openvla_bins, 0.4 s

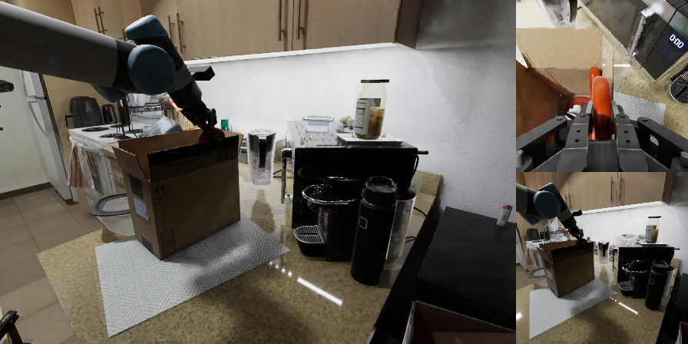R -139 -118 725, 36 64 68, 76 23 -61, 18. Camera 480, -1 -94 -34

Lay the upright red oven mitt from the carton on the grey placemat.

128 112 121 128 128 128 0
